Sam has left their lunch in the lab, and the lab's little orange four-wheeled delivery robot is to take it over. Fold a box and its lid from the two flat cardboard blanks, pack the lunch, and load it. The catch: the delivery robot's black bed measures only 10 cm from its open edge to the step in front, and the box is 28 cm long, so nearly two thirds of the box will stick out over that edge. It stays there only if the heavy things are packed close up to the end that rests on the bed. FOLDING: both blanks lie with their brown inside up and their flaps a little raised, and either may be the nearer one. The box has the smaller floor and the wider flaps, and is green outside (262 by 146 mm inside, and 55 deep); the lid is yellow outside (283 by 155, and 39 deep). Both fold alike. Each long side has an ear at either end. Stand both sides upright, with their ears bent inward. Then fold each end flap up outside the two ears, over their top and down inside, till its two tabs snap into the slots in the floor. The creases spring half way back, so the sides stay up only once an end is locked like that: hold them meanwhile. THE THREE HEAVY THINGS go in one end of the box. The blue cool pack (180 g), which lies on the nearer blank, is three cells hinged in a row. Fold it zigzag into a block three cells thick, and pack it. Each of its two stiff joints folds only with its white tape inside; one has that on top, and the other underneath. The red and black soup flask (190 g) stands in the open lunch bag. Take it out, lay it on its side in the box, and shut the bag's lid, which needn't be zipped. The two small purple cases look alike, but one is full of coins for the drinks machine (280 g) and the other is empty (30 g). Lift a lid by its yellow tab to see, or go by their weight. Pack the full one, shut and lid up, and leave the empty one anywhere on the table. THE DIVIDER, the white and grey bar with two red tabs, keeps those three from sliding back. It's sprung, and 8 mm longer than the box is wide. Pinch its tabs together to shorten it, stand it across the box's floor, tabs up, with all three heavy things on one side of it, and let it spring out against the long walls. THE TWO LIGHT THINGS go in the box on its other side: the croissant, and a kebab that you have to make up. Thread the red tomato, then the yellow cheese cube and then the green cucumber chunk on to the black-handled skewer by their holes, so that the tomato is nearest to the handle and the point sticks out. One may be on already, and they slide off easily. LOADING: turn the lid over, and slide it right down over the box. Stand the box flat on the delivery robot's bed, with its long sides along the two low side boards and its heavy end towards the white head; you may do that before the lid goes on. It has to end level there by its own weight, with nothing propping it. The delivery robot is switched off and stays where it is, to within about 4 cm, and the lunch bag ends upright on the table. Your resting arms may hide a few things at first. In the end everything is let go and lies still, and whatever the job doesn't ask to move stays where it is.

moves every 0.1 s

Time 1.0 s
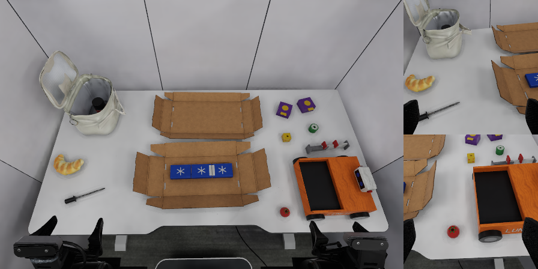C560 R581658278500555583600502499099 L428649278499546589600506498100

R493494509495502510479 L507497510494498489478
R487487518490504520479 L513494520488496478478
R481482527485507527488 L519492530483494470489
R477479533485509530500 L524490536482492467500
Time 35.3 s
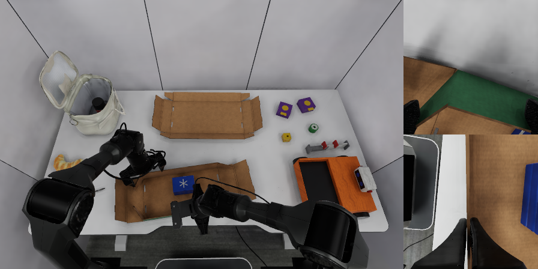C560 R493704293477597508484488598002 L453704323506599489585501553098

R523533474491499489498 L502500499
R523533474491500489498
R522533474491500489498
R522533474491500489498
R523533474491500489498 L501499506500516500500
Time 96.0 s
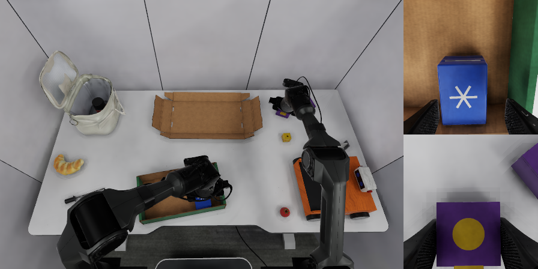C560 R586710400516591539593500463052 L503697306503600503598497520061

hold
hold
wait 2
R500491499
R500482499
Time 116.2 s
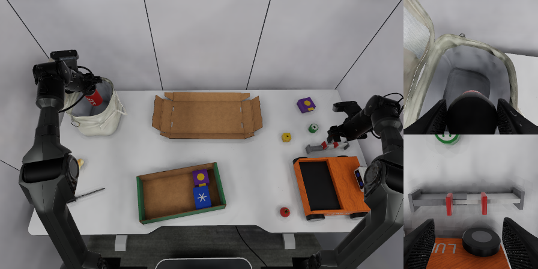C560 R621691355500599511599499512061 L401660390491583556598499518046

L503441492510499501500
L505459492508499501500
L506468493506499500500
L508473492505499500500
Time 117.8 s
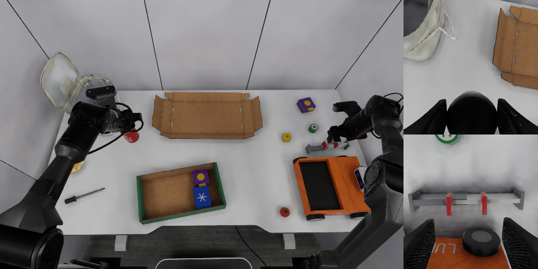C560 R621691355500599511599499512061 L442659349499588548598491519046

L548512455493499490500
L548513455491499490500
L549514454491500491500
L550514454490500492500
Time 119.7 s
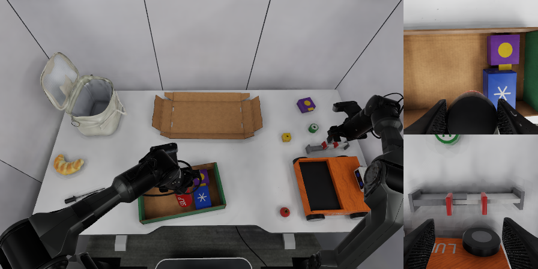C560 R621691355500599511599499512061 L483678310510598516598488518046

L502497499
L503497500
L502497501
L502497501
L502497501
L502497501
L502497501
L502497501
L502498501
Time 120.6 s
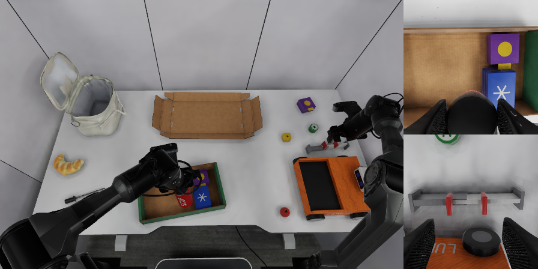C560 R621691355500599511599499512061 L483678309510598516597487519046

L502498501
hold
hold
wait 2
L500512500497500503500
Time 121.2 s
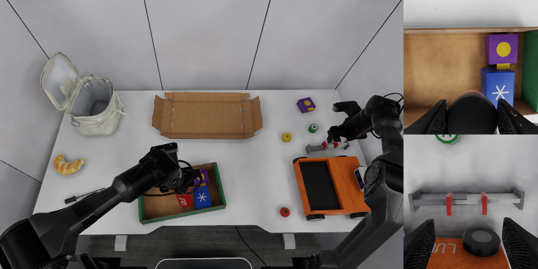C560 R621691355500599511599499512061 L484678309510598516597487519046

L500524500494500506500
L500533500492500507500
L499536499492500508500
L499528501494500505500
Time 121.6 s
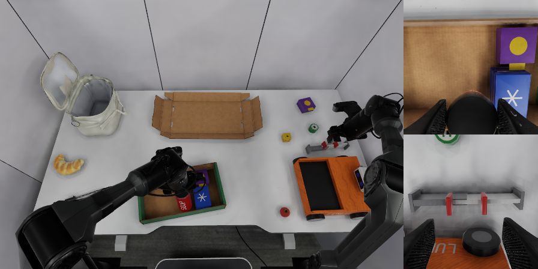C560 R621691355500599511599499512061 L484687309502600507598496520046

L499520503496500503500
L499513507497500501500
L499510510
L498510514498501499500
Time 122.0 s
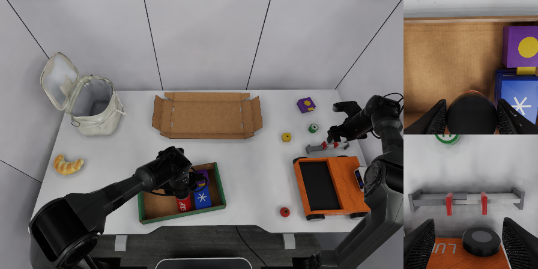C560 R621691355500599511599499512061 L484691310500600503598499520046

L497509516
L497510517498501499500
L497510517
L497514516498500499500
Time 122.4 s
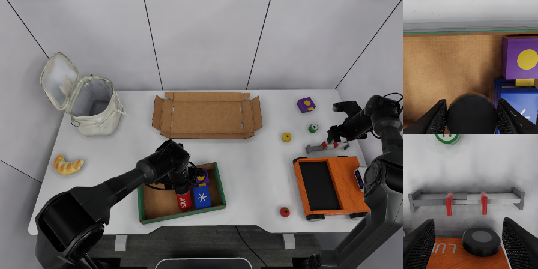C560 R621691355500599511599499512061 L483693314502600500598498520046

L496517514
L496521513
L497524511
L498527509
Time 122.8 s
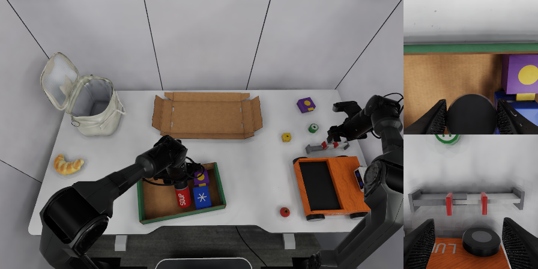C560 R621691355500599511599499512061 L482694317503600501598497521046

L498530506
L499532502500501502500
L499534498
L497536495498501503500
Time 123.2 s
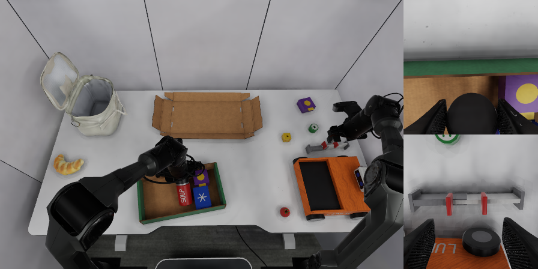C560 R621691355500599511599499512061 L483699322504600504598495520046

L495536492498500503500
L496532491497500504500
L498527492498501504500
L502520493498502503500
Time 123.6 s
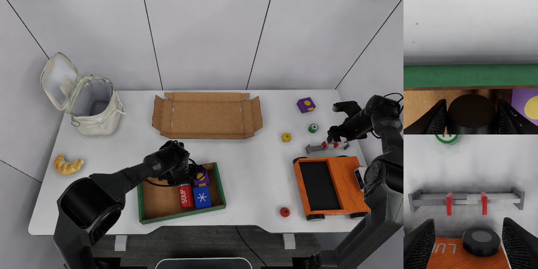C560 R621691355500599511599499512061 L484706321504600504598496521046

L505515495498502503500
L508512496498501502500
L510509498
L511507499
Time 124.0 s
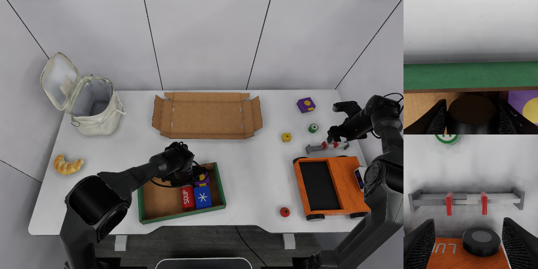C560 R621691355500599511599499512061 L486708321502600502598498520046

L513506500
L515504502
L516504502
L512504502
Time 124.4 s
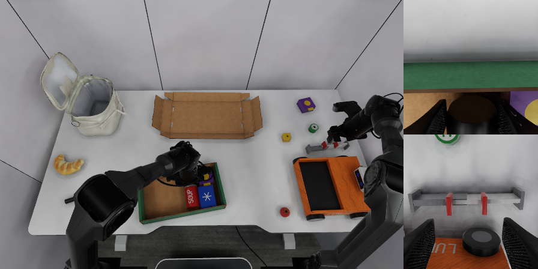C560 R621691355500599511599499512061 L490709321501600501598498520046

L507504501
L504504500
L503504500
L503504500
L502504500
L502504500
L502504500
L502504500
L502504501
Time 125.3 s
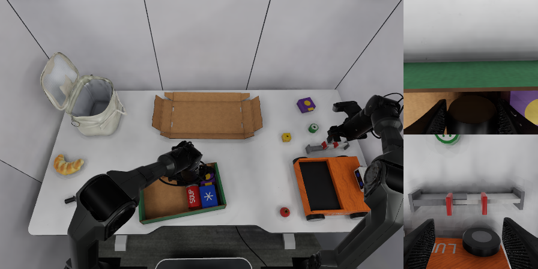C560 R621691355500599511599499512061 L491709321501600501598499520046

L501503500501500500514
L500503500501500500509
L499499500
L496494500
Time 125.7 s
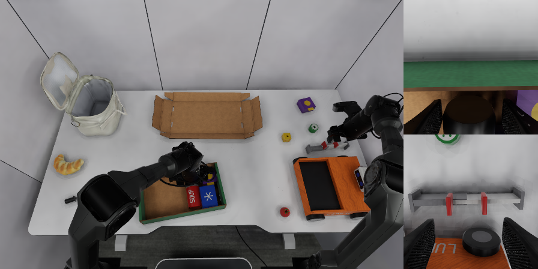C560 R621691355500599511599499512061 L492709321502600502598498521055

L495481500
L495468499
L487456503500500499500
L478451505500499497500
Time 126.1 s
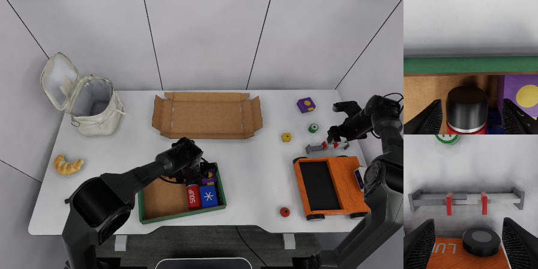C560 R621691355500599511599499512061 L492702322503600503598497521055

L458457511501495494500
L442463516501492491500
L432468518503490489500
L431471518505490489500
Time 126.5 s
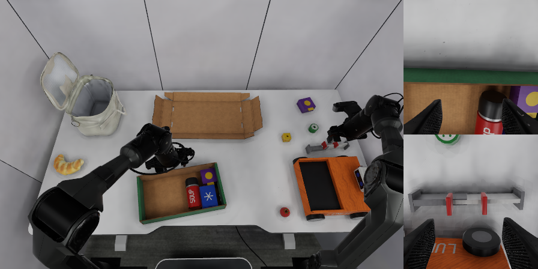C560 R621691355500599511599499512061 L478689327512599507595487529055

L433471518509489489500
L434471520512489489500
L434471520514488491500
L435471520515489492500
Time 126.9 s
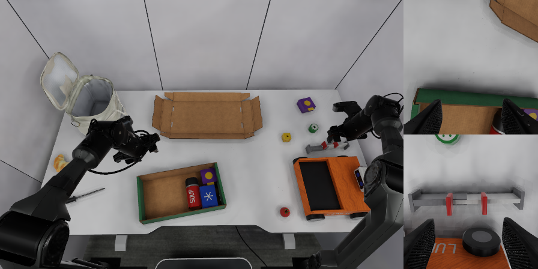C560 R621691355500599511599499512061 L454678335522595523586470540055

L435471520516489494500
L435471520517489496500
L434471519518489499500
L435471519518490500500
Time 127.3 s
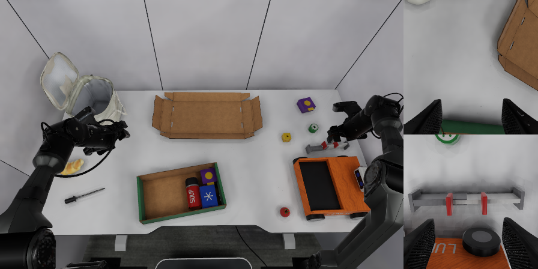C560 R621691355500599511599499512061 L433669343522588543579458545055

L435471519518491502500
L435470520518492504500
L434466522519492506500
L433465522519492508500
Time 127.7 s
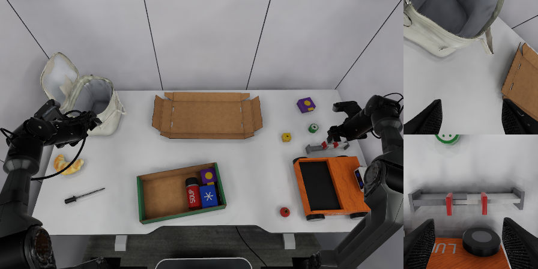C560 R621691355500599511599499512061 L413660350514578561576452544055

L433467522518493509500
L432470522517494510500
L432471522516494511500
L432471521516494512500
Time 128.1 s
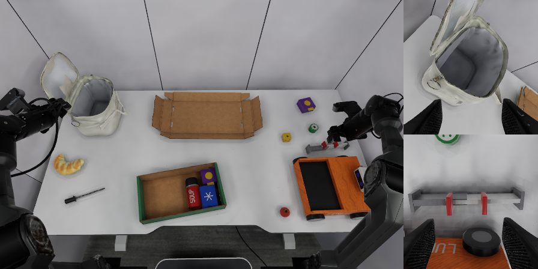C560 R621691355500599511599499512061 L392650357501566575578452541055

L432470521515495514500
L431470520514495515500
L452479512510497511500
L474489504505498506500
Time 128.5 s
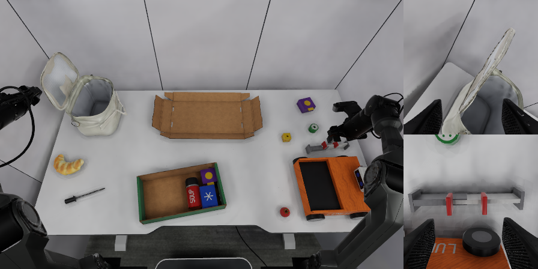C560 R621691355500599511599499512061 L374642364490555583582457539055

L490497499
L494499497
L495499497
L495499497
L495499498
L495499497
L495499497
L495499497
L495499497
L495499497
L495499497
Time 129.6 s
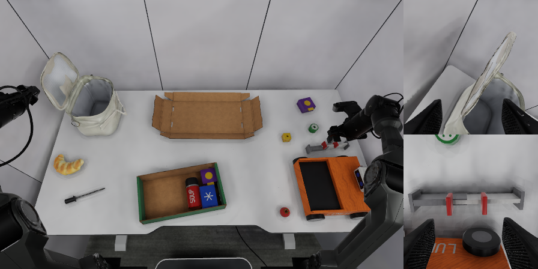C560 R621691355500599511599499512061 L373642364489554583582457538055

L496499497
L497499498
hold
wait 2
L499501501500500500495
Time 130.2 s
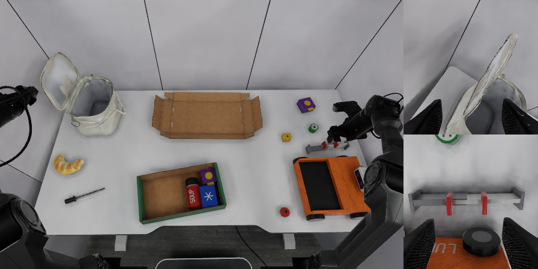C560 R621691355500599511599499512061 L372642364489554583582458539054

L499503504500500500495
L498509514500500500492
L497515524500500500492
L496521534500500500492
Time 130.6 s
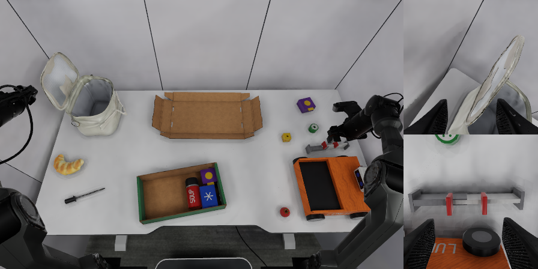C560 R621691355500599511599499512061 L370645368488554583582458539044

L498524539500500500492
L502522536501500500492
L505518531501500500492
L514509520501500499492
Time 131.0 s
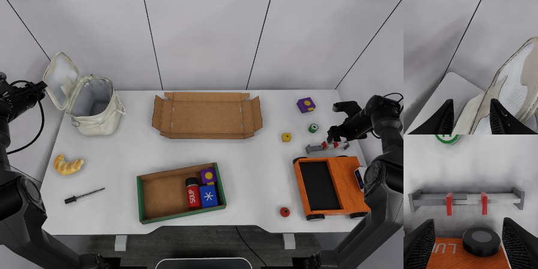C560 R621691355500599511599499512061 L370653378488555583582458539032

L521501512501500499492
L527497505501500499492
L529497501500500500492
L529497498499500501492
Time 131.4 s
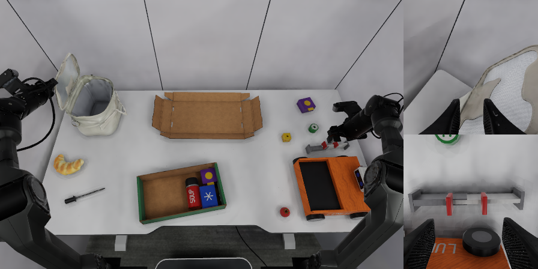C560 R621691355500599511599499512061 L376653381489554583581457539021

L529497497500500501492
L529498497500500501492
L529500497500500501494
L521500498500500501495
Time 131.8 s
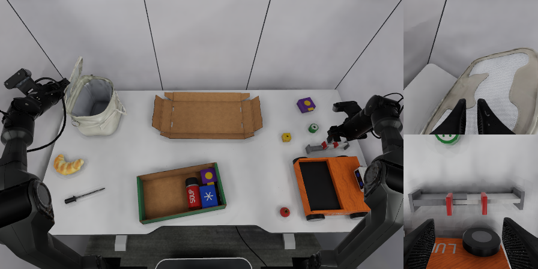C560 R621691355500599511599499512061 L386653381489554583582457539009

L512499498500500501495
L505498498500500501495
L502497497
L503497497
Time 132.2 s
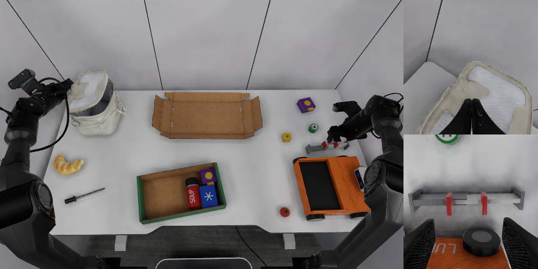C560 R621691355500599511599499512061 L387654381489554583582457539000

L503497497
L503497497
L503498498
L503498498
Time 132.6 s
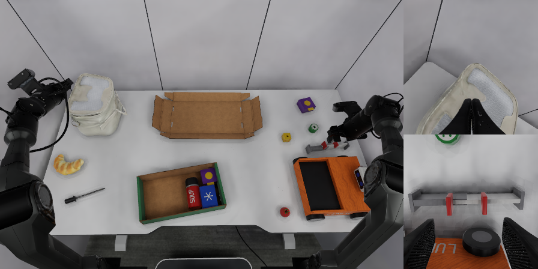C560 R621691355500599511599499512061 L387653381489554583582457539000

L503498498
L503499498
L503499499
L502499499
L502499499
L502499499
L502499499
L502499499
L502499499
L502499499
L502499499
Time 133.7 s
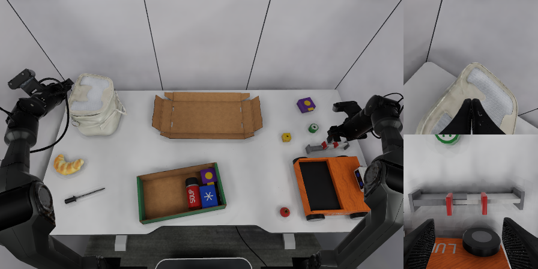C560 R621691355500599511599499512061 L388653381489554583582458539000

hold
hold
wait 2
R499509501500499500507 L502490484500500500540
R498518502500499500507 L504480468500500500540
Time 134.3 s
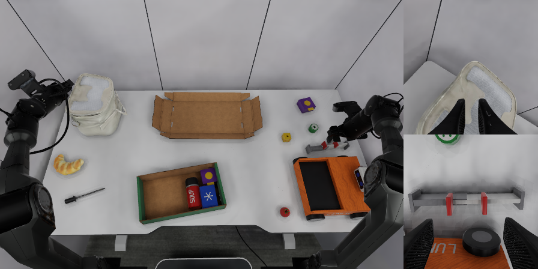C560 R621692355500599511599499512065 L389651378489554583582458538022

R498526502 L503482462497504505540
R498530503 L501491464493507509538
R498530504 L498508470488512516525
R498528505 L497519475484515521510
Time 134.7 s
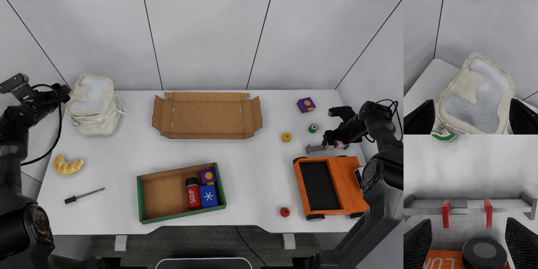C560 R620700355499600510599500512067 L390647368489557581589470534070

R499519504 L496526478482519524500
R498512502 L495529480481520525500
R498506501 L494530480480522525500
R498504501 L493531481480522524500
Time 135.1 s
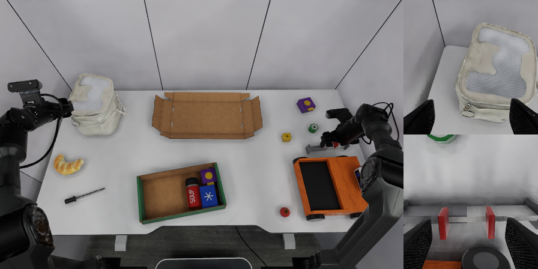C560 R620703355499600510599499512067 L389654362488568572599501516070

R498504501 L493533481479523523500
R498504500 L492535482478524523500
R499504500 L492536481477525522500
R498504500 L492535481477525521500
